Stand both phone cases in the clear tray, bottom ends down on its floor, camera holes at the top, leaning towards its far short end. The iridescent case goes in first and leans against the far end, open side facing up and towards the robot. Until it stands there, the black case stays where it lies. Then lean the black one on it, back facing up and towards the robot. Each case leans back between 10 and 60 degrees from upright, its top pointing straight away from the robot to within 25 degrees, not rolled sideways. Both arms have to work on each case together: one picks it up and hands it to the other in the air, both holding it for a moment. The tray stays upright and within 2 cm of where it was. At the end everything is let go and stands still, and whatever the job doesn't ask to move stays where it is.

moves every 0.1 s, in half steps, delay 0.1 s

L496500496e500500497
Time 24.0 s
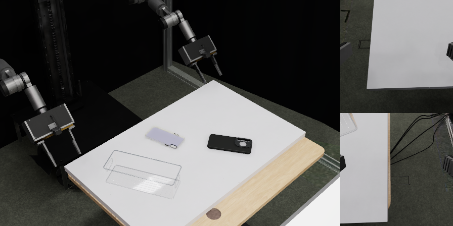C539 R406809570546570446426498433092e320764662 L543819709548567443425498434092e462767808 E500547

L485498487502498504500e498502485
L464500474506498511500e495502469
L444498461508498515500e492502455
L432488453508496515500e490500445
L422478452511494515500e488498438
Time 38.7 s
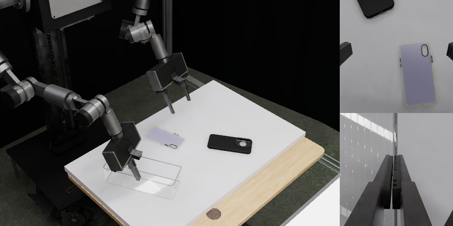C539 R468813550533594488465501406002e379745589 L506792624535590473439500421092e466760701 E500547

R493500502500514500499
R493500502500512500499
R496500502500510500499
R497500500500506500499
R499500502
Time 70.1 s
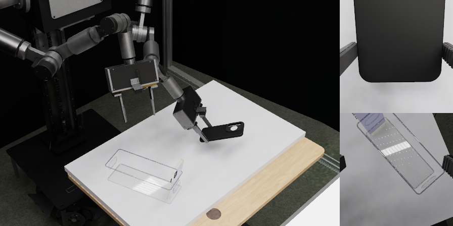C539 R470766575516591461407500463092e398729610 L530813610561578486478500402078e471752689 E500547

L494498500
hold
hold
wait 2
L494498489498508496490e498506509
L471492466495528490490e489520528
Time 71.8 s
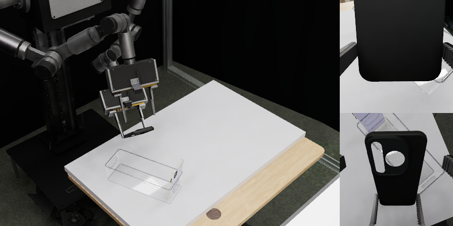C539 R470766575516591461407500463092e398729610 L464796589531552420407499464078e456765719 E500547

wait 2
L499490504494500498490
L498480509488500495490
L495474514487502494490e466502539
L494466516487502494490e455498543
L494472516494500498490
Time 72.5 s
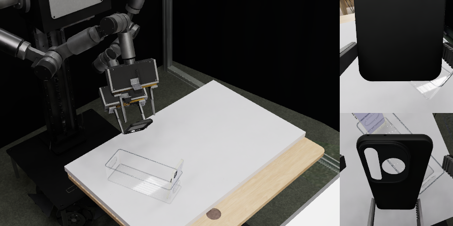C539 R470766575516591461407500463092e398729610 L464790591532543416407500465078e453766724 E500547

L495480512
L498490506e476496509
Le479496506
hold
hold
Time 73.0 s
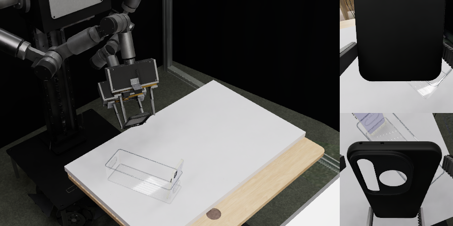C539 R470766575516591461407500463092e398729610 L463787592532543415407500465078e448765727 E500547

hold
R500500500500500500460
R500500500500500500460
R500500500500500500460
R500500500500500500460
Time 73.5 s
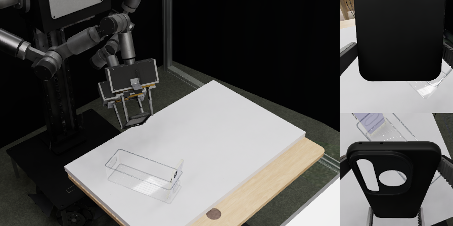C539 R470766575516591461407500463079e398729610 L463787592532543416407500464078e448765727 E500547

R500500500500500500460
R500500500500500500460
hold
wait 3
L500498500498500499515
L500500500498500499515
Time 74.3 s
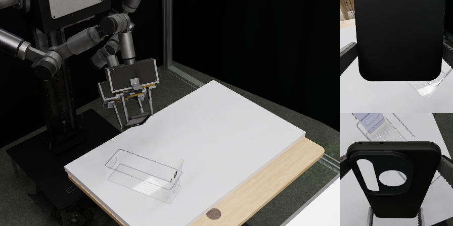C539 R470766575516591461407501463079e398729610 L463787592532542415407501464086e448765727 E500547

L500500500500500500511
hold
hold
hold
L494488516
L488476532
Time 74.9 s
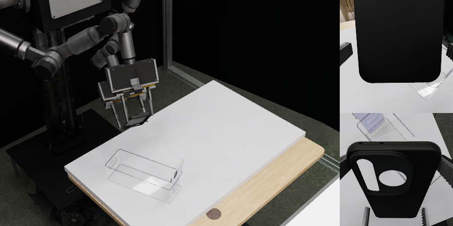C539 R470766575516591461407501463079e398729610 L463785594532542415407500464092e445764730 E500547

L482470545e450488544
L481466552e437482551
L487482533
L495498509
hold
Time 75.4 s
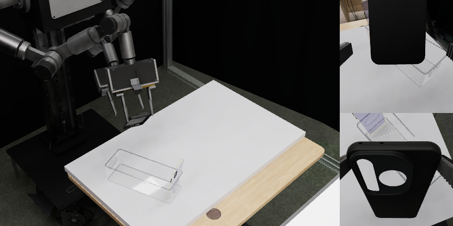C539 R470766575516591461407501463079e398730609 L459780602532542415406500465092e439763736 E500547

hold
R504502495498498499490e497504497
R522510482497488495490e492510491
R543516466494476489490e484520478
R558522455491466486490e478526467
R566524446486458482490e471532461
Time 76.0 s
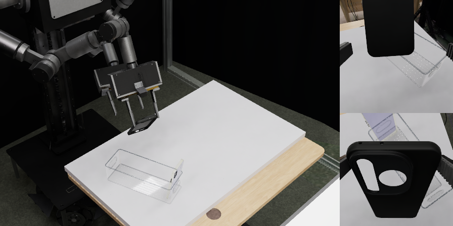C539 R479768569529587461415505448079e395733606 L459780602532542415406500465092e439763736 E500547

R567520442483456480490e463538457
R564516442482456478490e459538456
R556510445477460477490e455538455
R546504450476464479490e452536458
R534498455477470480490e455530466
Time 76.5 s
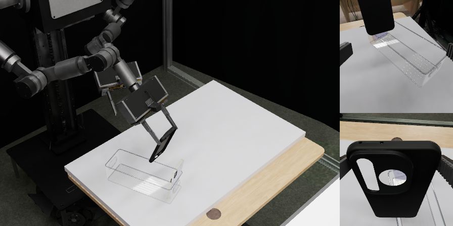C539 R496771555560571463443506418079e385742595 L459780602532542415406500465092e439763736 E500547

R523494462479476481490e459526471
R513496474485482487490e468520479
R506498484491490492490e481510488
R502498494e493504496
hold
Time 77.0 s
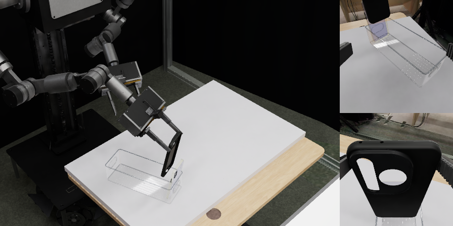C539 R499770549572559465455501411079e378747590 L459780602532542415406500465092e439763736 E500547

hold
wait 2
R501524498e497504503
R504576498e488514511
R500616500e481520515
R496598502e484516512
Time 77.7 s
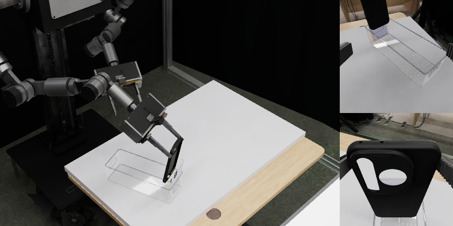C539 R500783548573559464456500410079e376749591 L459780602532542415406500465092e439763736 E500547

R496544502e493506505
R499508502
hold
hold
hold
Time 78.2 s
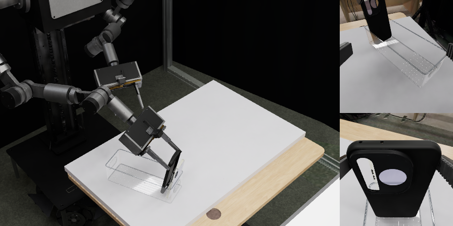C539 R499790549572560465456501410079e374751593 L459780602532542415406500465092e439763736 E500547

R501502498
hold
R503502497
R503508497
R504508495
R504508495
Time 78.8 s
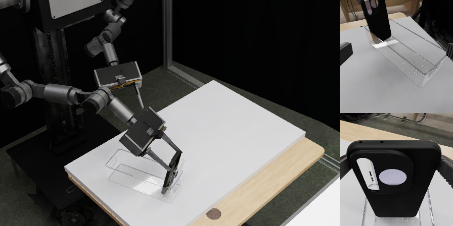C539 R500791548572560465455501411079e374750593 L459780602532542415406500465092e439763736 E500547

R501506498
R500506500
R500506500
R500506500
R504502498
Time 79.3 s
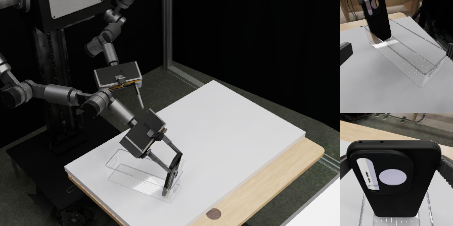C539 R500792548572559464455501411079e375750592 L459780602532542415406500465092e439763736 E500547

R508500497
R508498497
R508498497
R504502498
R501500498
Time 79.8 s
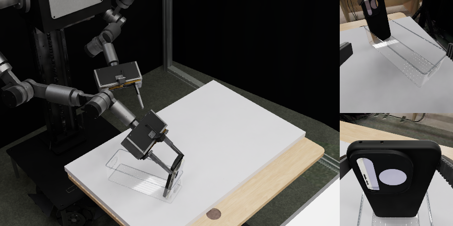C539 R501792547572560464455501411079e376749592 L459780602532542415406500465092e439763736 E500547

hold
hold
R500502500500502503515
R500502500500502503515
R500500500500500500512
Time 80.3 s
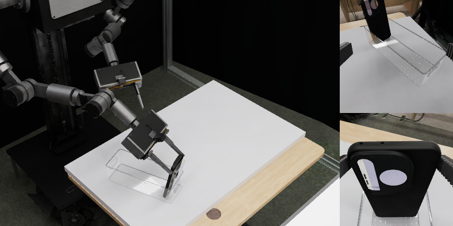C539 R501792547572560464455500411092e376749592 L459780602532542415406500465092e439763736 E500547

hold
hold
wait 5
R485482508
R467466516
R452450524
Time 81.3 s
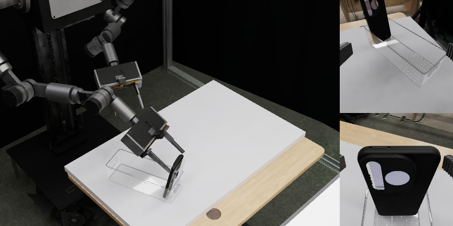C539 R498786550572559464455500410092e373751593 L459780602532542415406500465092e439763736 E500547

R439442529
R444450528
R450454523
R474474512
R493494502
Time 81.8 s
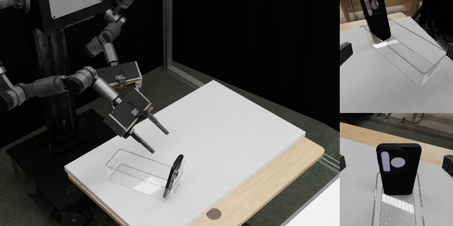C539 R487774555572559464455500411092e367756595 L459780602532542415406500465092e439763736 E500547

hold
hold
hold
hold
hold
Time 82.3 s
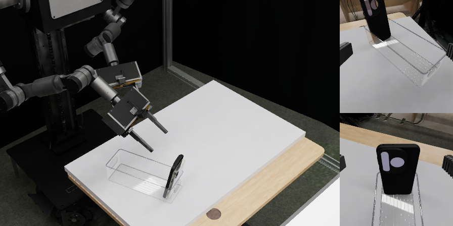C539 R487774555572559464455501411092e367756595 L459780602532542415406500465092e439763736 E500547

hold
hold
hold
hold
hold
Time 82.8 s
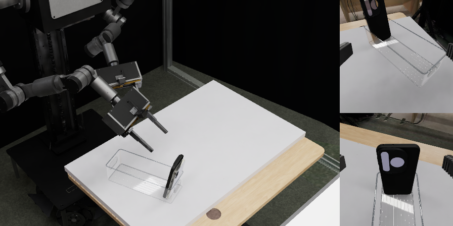C539 R487774555572559464455501411092e367756595 L459780602532542415406500465092e439763736 E500547

hold
hold
hold
